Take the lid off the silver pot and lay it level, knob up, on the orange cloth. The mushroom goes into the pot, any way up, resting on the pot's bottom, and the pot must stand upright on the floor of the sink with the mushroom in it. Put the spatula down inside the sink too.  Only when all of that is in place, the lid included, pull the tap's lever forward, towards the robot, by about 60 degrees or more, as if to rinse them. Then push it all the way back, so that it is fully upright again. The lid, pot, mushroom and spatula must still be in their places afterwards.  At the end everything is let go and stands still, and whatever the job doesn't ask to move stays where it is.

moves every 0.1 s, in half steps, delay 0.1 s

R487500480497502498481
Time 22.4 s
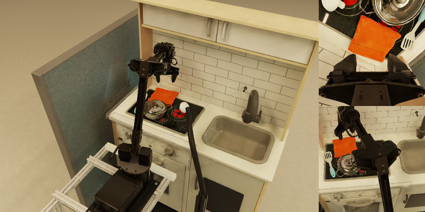C540 R505677503497598519400498493050

R471500461494500495481
R458508436488502496488
R449512420484504495500
R453518423484502495500
R459518435485502497500
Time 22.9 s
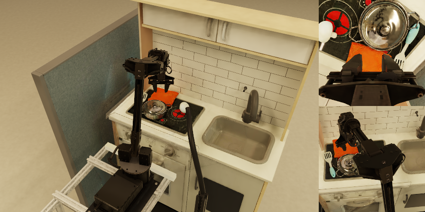C540 R499682489498600508400498499031

R470518456490502497500
R479518472494498495500
R488510486
R492504494
R494498501
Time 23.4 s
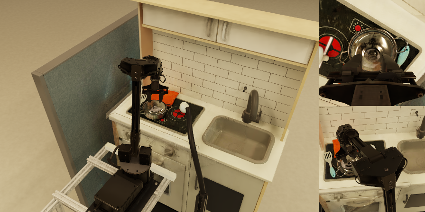C540 R494686480499600501400499501031

R494498501
R496500502
R496500502
hold
hold
hold
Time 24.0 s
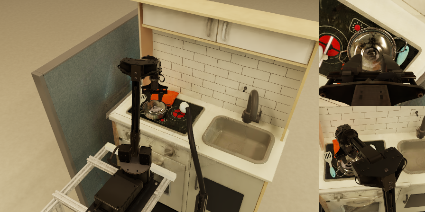C540 R494686480500600501400500500031

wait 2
R505522496499502502500
R511544496496506502500
R510544493494504501500
R505534494
R502520494
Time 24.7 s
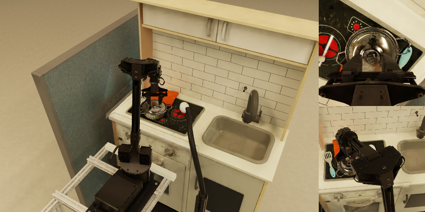C540 R494690481501600502400501500031

R504512495
R504508495
R504508495
R502508497
R502506497
R501506496
hold
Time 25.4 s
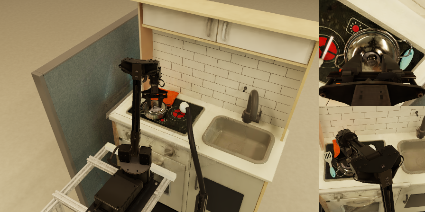C540 R494691480501600501400501500031

hold
hold
hold
R502500501500502500476
R499500502500502500476
R502500501500500500487
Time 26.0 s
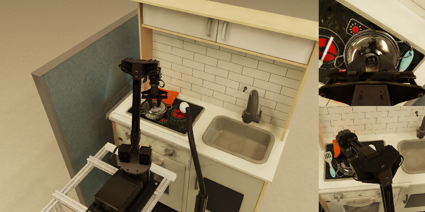C540 R494692480501600500400501500017

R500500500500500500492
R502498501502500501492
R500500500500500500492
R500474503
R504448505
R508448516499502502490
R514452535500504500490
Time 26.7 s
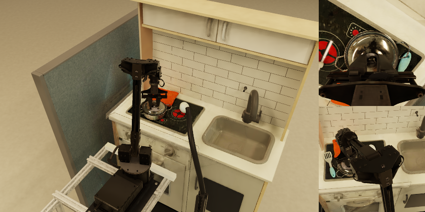C540 R494689480500600496400500500015

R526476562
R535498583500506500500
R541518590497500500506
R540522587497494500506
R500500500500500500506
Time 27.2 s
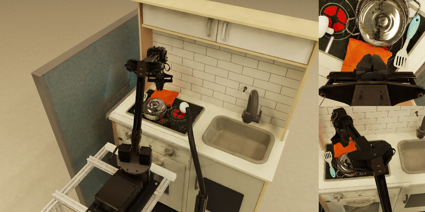C540 R500683498499600499400499502001

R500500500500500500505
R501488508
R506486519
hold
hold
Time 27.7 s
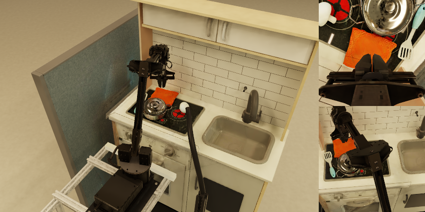C540 R501683501500600501400500502002

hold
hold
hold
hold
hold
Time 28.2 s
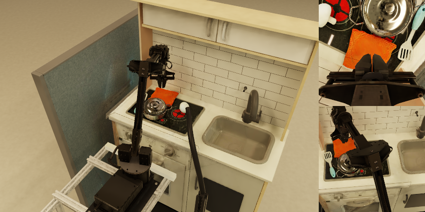C540 R501683501499600500400499502002

R481484479512498501528
R462472454520496503528
R456474428523498502517
R459478417525498503500
R468496429516498505500
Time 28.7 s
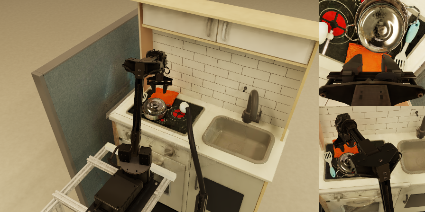C540 R498683489499600509400499503030

R476502452512498504500
R486500482509498502500
R491496496
R493492502
R495492504
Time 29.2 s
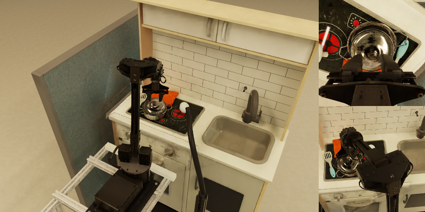C540 R494685481497599514400497503030

R495494504
R496496502
hold
hold
hold
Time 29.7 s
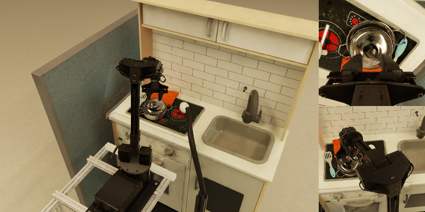C540 R494684481497599515400497502030

hold
R498520499497500500500
R500538497
R500540497
R500538493493502500500
R500526497
R500520497
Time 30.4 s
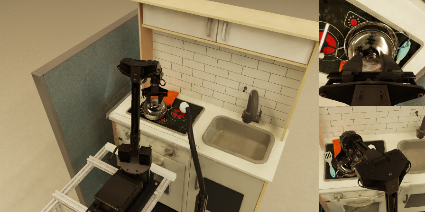C540 R494688482497599516400497502030

R500514497
R502510497
R502508497
R501508498
R502508497
R501508498
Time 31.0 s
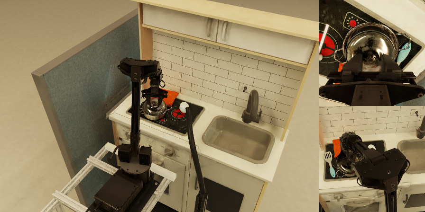C540 R493690481497599515400497502030

R501504498
R501504498
hold
hold
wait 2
R500500500502500501476
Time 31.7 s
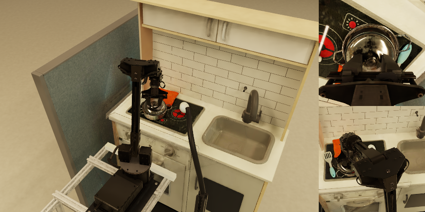C540 R493691481497599514400497502030

R498500499500500500476
R500500500501500498487
R500500500500500500492
R500500500500500500492
R501500498500500500492
R502474501500498500490
R505448504500494497490
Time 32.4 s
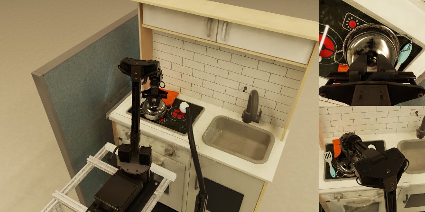C540 R493691481497599514400497501015

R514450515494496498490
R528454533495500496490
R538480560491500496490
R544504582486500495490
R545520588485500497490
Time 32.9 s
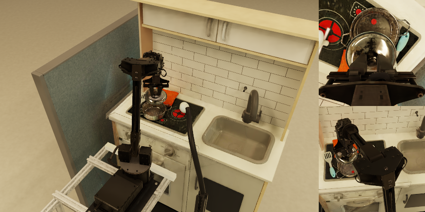C540 R496682489498600507400498497015

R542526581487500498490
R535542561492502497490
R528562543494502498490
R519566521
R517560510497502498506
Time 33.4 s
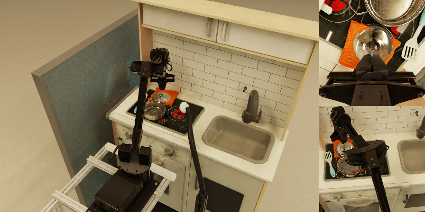C540 R502690505499600500400499497000

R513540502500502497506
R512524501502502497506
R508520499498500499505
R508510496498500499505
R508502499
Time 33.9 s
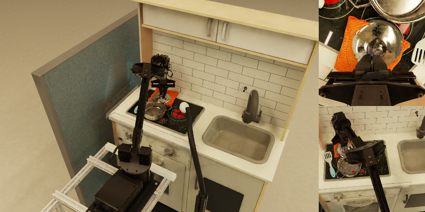C540 R502697506500600501400500498002

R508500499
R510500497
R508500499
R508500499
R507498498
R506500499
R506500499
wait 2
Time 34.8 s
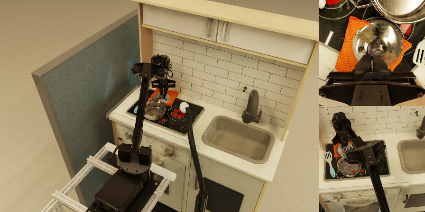C540 R503697506500600501400500498003

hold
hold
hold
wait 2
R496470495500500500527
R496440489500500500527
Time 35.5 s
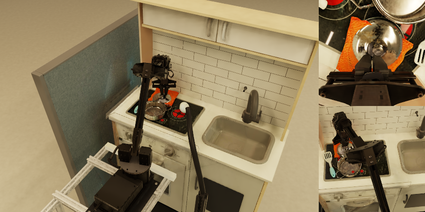C540 R504697506501600501400501498008

R481454479500496500517
R469472475506492499500
R473488483503494500500
R482488497
R489488504
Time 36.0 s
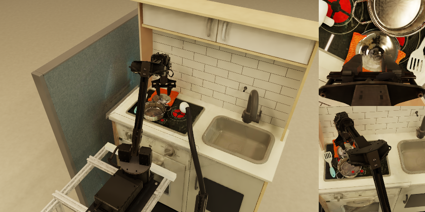C540 R503692500501600500400501498030

R491490506
R489490504
R489492504
R491494506
R493496502
R496498502
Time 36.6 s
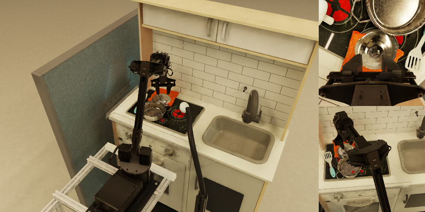C540 R502691500501600500400501498030

hold
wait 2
R496522492
R491546486497500500500
R491542488
R495530494
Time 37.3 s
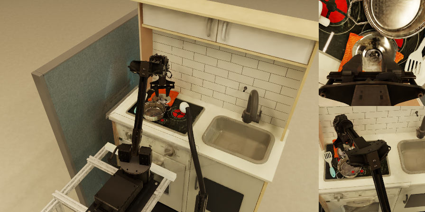C540 R501694500501600501400501497030

R498520496
R498516496
R498514496
R500512497
R500512497
R500512497
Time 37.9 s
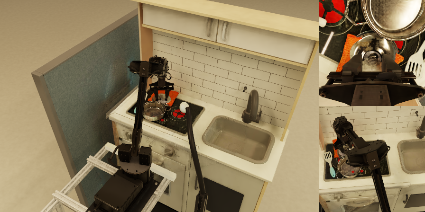C540 R501696499501600501400501497030

R500508497
hold
hold
hold
R500502500502500501476
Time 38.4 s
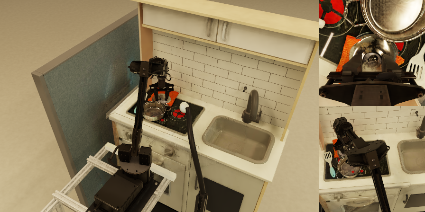C540 R501697499501600501400501497030

R500500500502500501476
R500500500500500500487
R501500498500500500492
R501500498500500500492
R501500498500500500492
R512488507497502500490
R522478514496504502490
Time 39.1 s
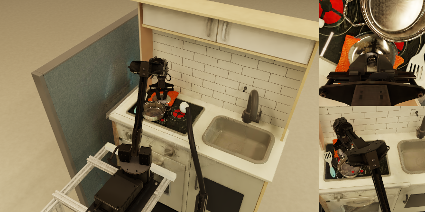C540 R501697499501600501400501497015

R526486529
R522496544503504500490
R518510533506504499490
R514518518
R510510510
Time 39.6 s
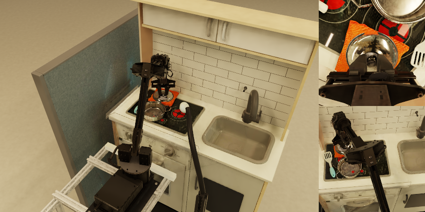C540 R503697505501600499400500497015

R508502506
R508500503
R508500503
R508500503
R508500503
R506500502
R504500501
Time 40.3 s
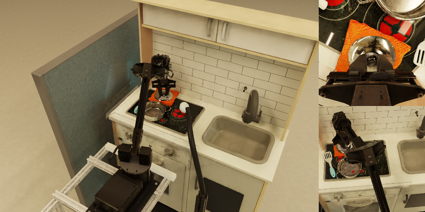C540 R503697506501600500400501498015

hold
hold
hold
hold
R500500500501500498535
R500500500501500498535
